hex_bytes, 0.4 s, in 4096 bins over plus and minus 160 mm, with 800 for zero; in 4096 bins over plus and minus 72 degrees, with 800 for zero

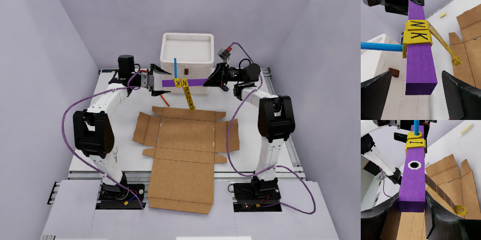R 103 585 536, -100 -6 -2, -6 70 71, 30. L -61 590 544, 100 6 -1, -5 59 -81, 76. Camera 853, -1 86 51, 100 2 0

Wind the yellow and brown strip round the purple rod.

8027FD8008078057F3FFF7EF8077FE7FA7F97EC135
